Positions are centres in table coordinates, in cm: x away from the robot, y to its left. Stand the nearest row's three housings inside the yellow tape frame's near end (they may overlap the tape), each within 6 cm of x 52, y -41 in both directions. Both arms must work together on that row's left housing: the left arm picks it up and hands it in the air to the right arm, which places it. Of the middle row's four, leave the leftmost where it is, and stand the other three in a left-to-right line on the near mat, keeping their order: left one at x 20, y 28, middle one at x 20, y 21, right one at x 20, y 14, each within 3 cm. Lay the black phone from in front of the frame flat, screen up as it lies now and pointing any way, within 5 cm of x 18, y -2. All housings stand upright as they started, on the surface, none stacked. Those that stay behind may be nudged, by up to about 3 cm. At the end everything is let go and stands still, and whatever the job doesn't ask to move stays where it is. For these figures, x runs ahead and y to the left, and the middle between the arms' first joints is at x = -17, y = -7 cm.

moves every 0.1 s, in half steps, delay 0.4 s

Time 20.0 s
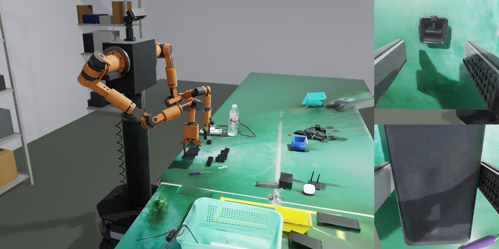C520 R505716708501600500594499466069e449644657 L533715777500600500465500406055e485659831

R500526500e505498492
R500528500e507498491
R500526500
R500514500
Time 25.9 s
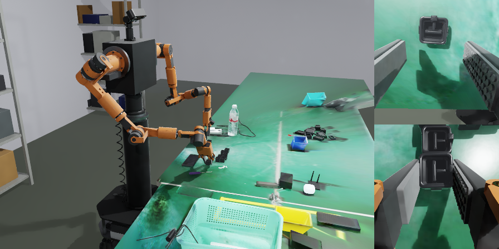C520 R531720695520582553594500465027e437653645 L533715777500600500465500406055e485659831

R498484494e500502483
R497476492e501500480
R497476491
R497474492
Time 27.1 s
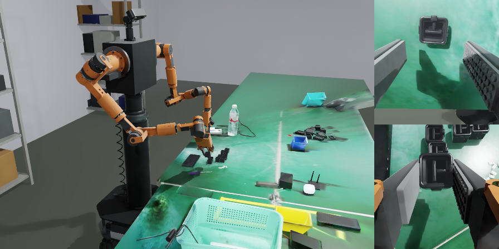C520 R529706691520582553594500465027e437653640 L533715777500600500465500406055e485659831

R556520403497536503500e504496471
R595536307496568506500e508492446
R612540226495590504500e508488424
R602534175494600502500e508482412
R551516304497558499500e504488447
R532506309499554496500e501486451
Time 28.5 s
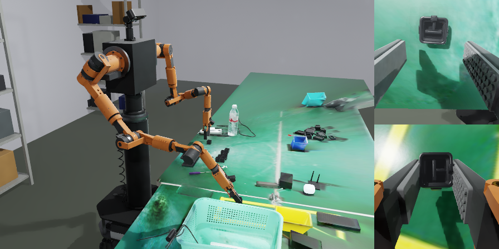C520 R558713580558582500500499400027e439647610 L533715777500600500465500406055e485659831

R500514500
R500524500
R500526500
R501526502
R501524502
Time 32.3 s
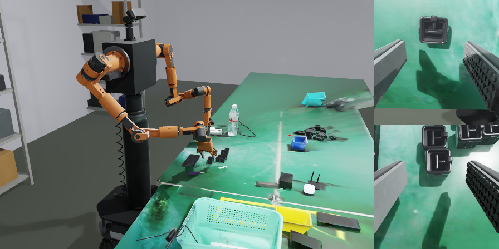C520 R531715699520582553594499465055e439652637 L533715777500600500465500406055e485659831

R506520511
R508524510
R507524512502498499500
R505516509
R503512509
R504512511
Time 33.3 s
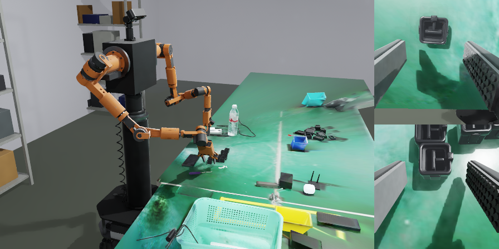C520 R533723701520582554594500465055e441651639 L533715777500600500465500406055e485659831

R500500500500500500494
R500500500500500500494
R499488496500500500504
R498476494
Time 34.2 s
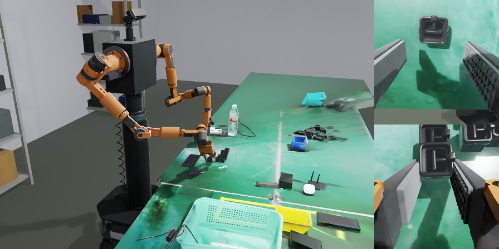C520 R533720702519582554594500467027e441651640 L533715777500600500465500406055e485659831

R497474492e503498480
R500486494
hold
hold
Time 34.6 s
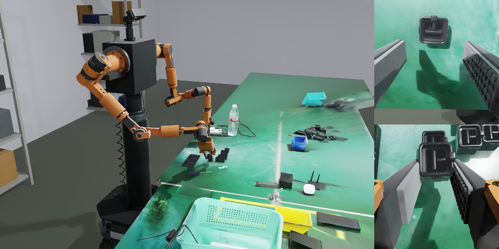C520 R532714700519582554594500466027e441651638 L533715777500600500465500406055e485659831

hold
hold
R523504459498514501500e498500490
R579512351497550503500e497498463
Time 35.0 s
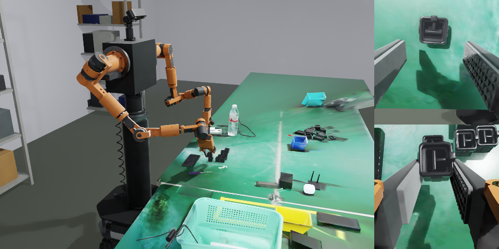C520 R532712699520582554594500466027e441651634 L533715777500600500465500406055e485659831

R625520220497588503500e493494430
R576514306498556501500e495496451
R559508267497562499500e492494443
R566502152499596498500e488486421
R531502267497560499500e491490446
R508494318499546496500e491492459
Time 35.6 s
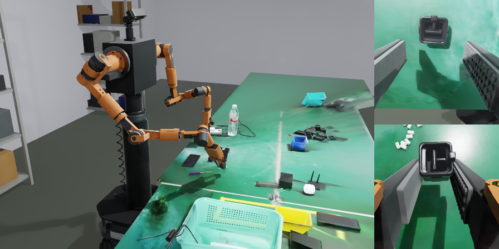C520 R550714658539583539571500430027e441650625 L533715777500600500465500406055e485659831

R503494328500546496500e491492463
R496498408499522498500e496494478
R500498489
R500500500
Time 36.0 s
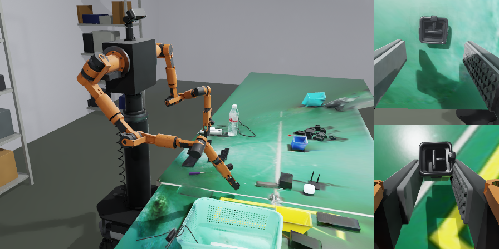C520 R559714611554583518532500405027e439648614 L533715777500600500465500406055e485659831

hold
hold
R500512500
R500524500
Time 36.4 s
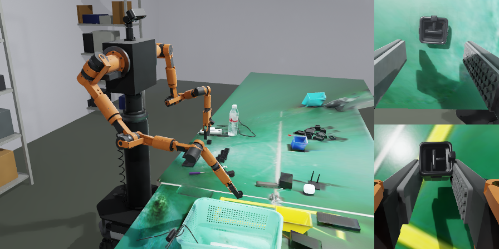C520 R559713594557582509517499401027e438647610 L533715777500600500465500406055e485659831

R500526500
R500526500
R500524500
R500518500
R500514500
R500514500
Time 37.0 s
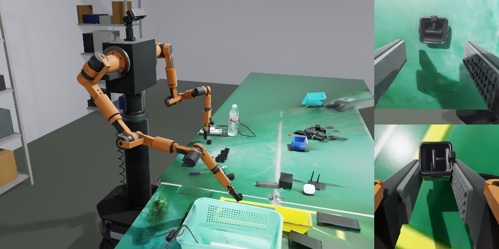C520 R559719594557582509517499401027e438647611 L533715777500600500465500406055e485659831

R500508500500500500515
R500502500500500500515
R500500500500500500512
R500498500
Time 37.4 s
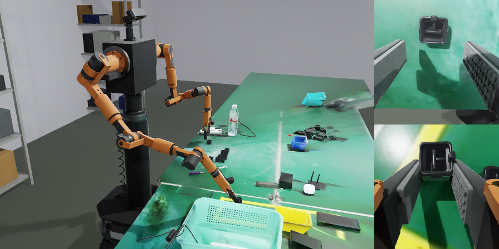C520 R558722594557582509517499401027e438647611 L533715777500600500465500406055e485659831

R497486499
R493476498
R491480499
R494478500500500500517
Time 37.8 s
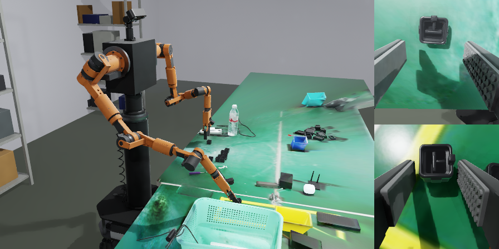C520 R558723594556582509517499401039e438648611 L533715777500600500465500406055e485659831

R493474498500500500517
R493478498500500500512
R495490498
hold
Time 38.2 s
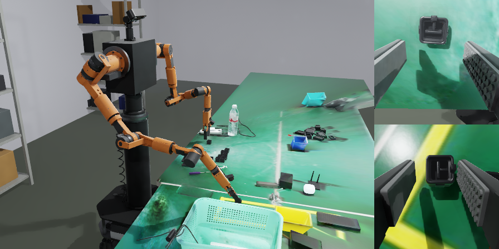C520 R557718595556582510517500402044e437648611 L533715777500600500465500406055e485659831

hold
hold
hold
L500502487499500503500e506500493
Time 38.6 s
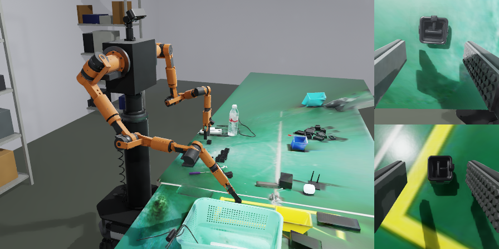C520 R557715595557582510518499402055e436649611 L533715777500600500465500406055e486659831

L500508449497500503500e520498473
L503514403493500505500e536496446
L500516366494502507500e553490423
L498512343496502506500e565480406
L499504336497504503500e570468395
L501496340e569458392
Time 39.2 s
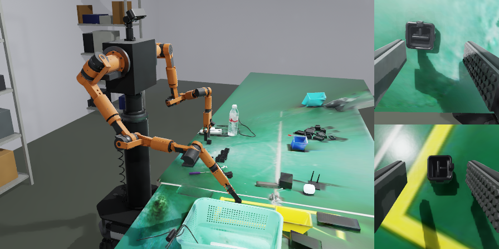C520 R557715594557582510518500402055e436649611 L533717770498600499466498406055e489658826

L502492354501502497500e562450392
L507486376504502494500e555444401
L512484404505500492500e544446418
L515484431504498492500e533456439
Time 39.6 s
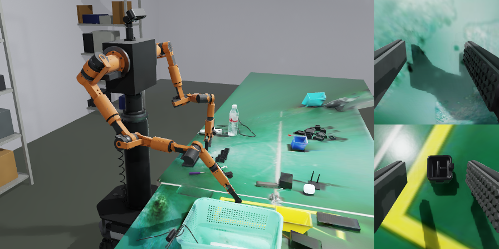C520 R557715594557582510518500402055e436649611 L533720737494600496465495406055e501653807

L511490460e518472463
L503494484e506490487
L501498497
hold
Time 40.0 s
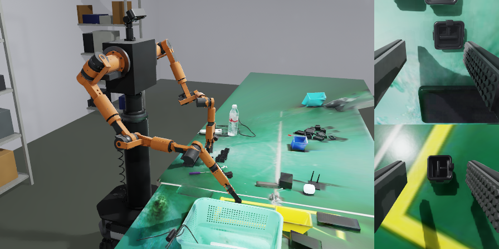C520 R557715594557582510518500402055e436649611 L534717713498600499465499406055e512643788

hold
hold
L499510503499498498500
L500520504499494498500
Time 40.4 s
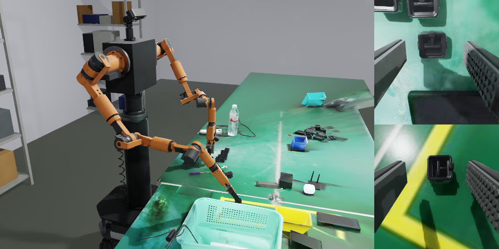C520 R557715594557582510518500402055e436649611 L535717709499600499465499406055e514640784

L501522504500494500500e469522490
L499520503500496500500e465524487
L496516501500496500500
L498514501
L500514500
L500514500e481510490
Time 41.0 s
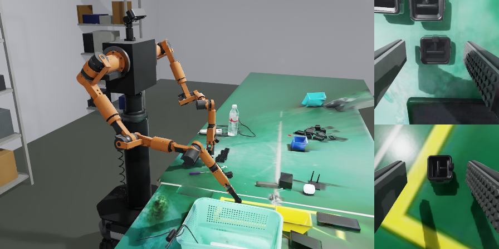C520 R557715594557582510518500402055e436649611 L535720710501600499468499405055e511643784

L500508500e481510490
L498502501500498500467
L498500501500500500467
L500502500500500500476
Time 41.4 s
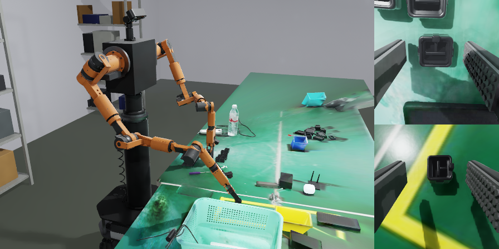C520 R557715594557582510518500402055e436649611 L535723710500600499469499405055e509644783

L500502500500500500494
L500500500502500499494
L500500500500500500494
L500488500500500500504
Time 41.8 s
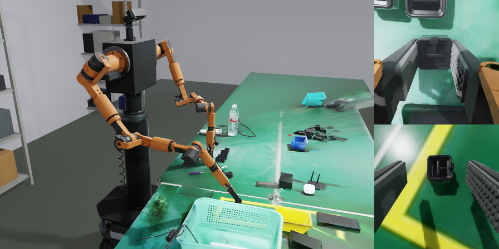C520 R557715594557582510518500402055e436649611 L535724710500600499469499405028e506646782

L500476500500500500490
L499472498
L500476500500500500504
L502488499
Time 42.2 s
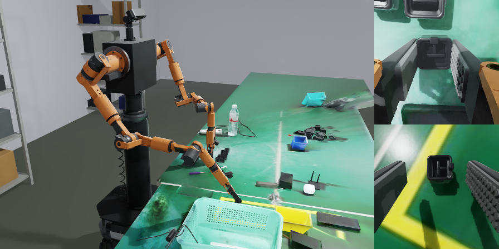C520 R557715594557582510518500402055e436649611 L535723710501600500469500405028e506646782

L500496500
L500500500500500500490
hold
L490488474493508505504e506494493
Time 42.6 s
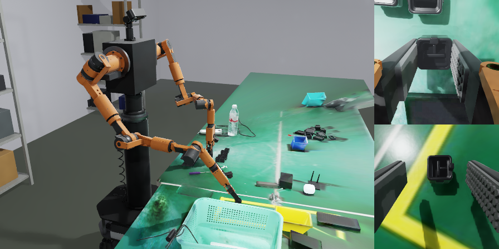C520 R557715594557582510518500402055e436649611 L534719710500600499469499405028e507645782

L466458412474528516500e513482484
L449428374458542520490e518476480
L457432396464532513490e516482486
L482470458485512506504e506492493
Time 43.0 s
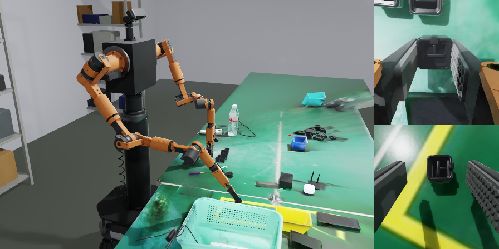C520 R557715594557582510518500402055e436649611 L534718709499600498468498405028e507645782

L497496492
L500500500500502500490
hold
L500500500500500500504
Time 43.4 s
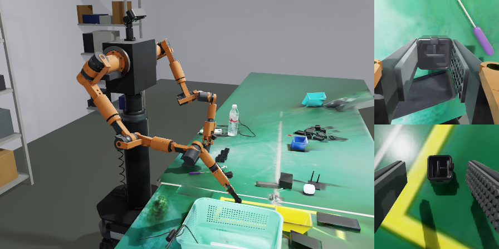C520 R557715594557582510518500402055e436649611 L525706689486596477449473418028e510641779

hold
R496498525500494500500e496504506 L500500500500500500490
R487492586503476497500e484516519
R468484663506456493500e464530537 L500500500500500500504
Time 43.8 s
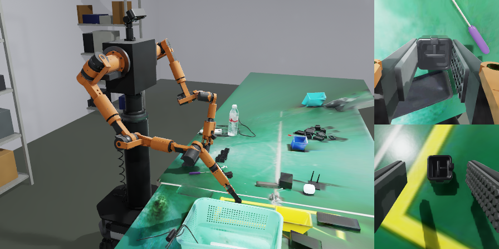C520 R557715594557582510518500402055e436649611 L525706688485596476448472419028e510641778

R443474728509442490500e451540552
R418456765512434485500e440542563 L500500500500500500490
R395440771515430484500e438538563
R380436747515434484500e440532558 L500500500500500500504
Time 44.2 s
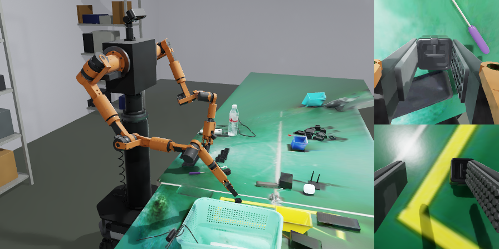C520 R554713606556581517529500404055e433651614 L525706688485596476448472419028e510641778

R390442692513448484500e449524547
R427462614509468490500e468514529 L500500500500500500490
R471486543503488497500e488504513
R496496508 L500500500500500500504
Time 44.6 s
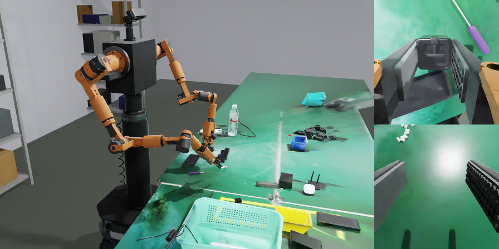C520 R535703661547572551572502431055e421659625 L525706688485596476448472419028e510641778

hold
L500500500500500500490
hold
R505508507 L500500500500500500504
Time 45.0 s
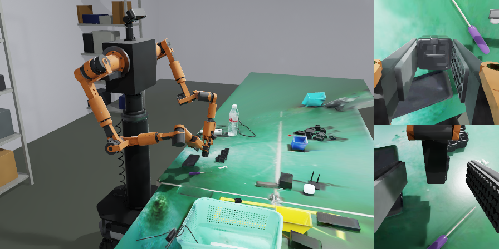C520 R522697683539566564585500447055e415662632 L525706688485596476448472419028e510641778

R509516514
R513518517 L500500500500500500490
R513516519
R511516517 L500500500500500500504
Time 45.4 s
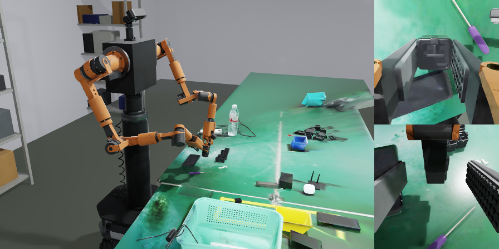C520 R522697683540566564585500447055e415662632 L525706688485596476448472419028e510641778

R511516517
R507510512 L500500500500500500490
R506508511
R508512510 L500500500500500500504
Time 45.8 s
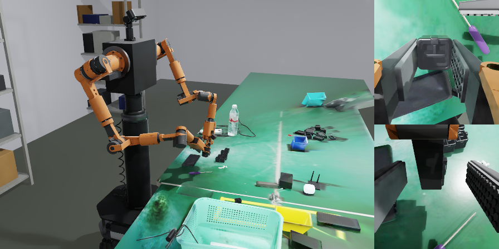C520 R525700686540566563585500447055e416662634 L525706688485596476448472419028e510641778

R505506507
R501500504500500500465 L500500500500500500490
R501500502500500500465
R500500500500500500475 L500500500500500500504
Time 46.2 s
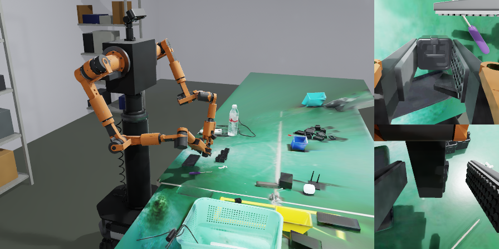C520 R527703689540566563585500447055e417662635 L525706688485596476448472419028e510641778

R502500499500500500494
R500500500500500500494 L500500500500500500490
R500500500500500500494
R500502500500500500504 L500500500500500500514
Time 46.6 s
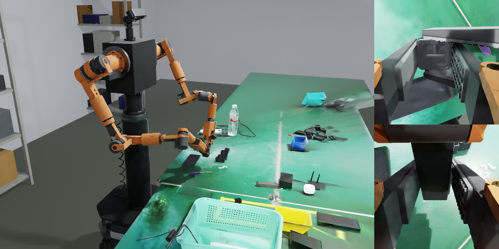C520 R527704690540566564585500447026e418662636 L526706689486596477448473419028e510641779

hold
L500500500500500500526
L500498500500500500518
L501492502500500500511
